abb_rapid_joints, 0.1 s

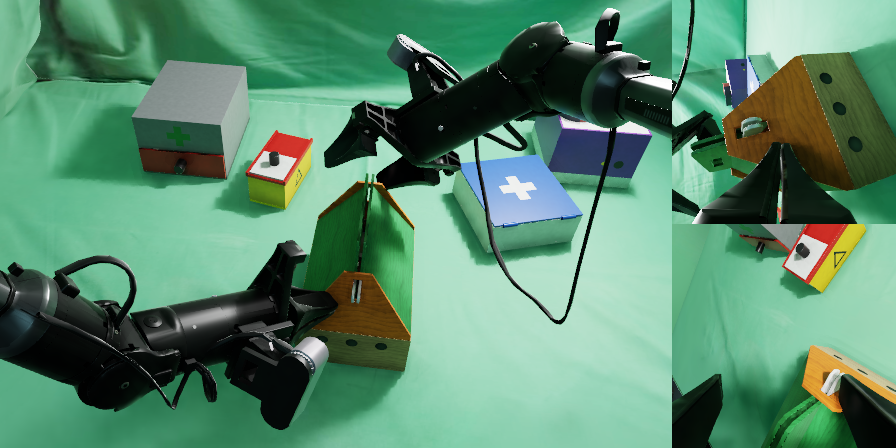R joints 23 114 -92 50 52 -22, 396 23 167, 14 71 -70, 39 -68 -62, 79. L joints -44 85 -16 4 -42 92, 238 50 110, 62 -69 -38, -25 28 -93, 0. Camera -130 16 575, 72 5 -69, 10 -99 4
T_ROB_R: MoveAbsJ [23.1,114.4,-91.9,49.5,51.8,-22.1], vmax, fine, tool0;
T_ROB_R: g_MoveTo 79.3;
T_ROB_L: MoveAbsJ [-43.7,84.5,-16.0,3.8,-41.9,91.8], vmax, fine, tool0;
T_ROB_L: g_MoveTo 0.0;

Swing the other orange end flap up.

T_ROB_R: g_MoveTo 80.1;
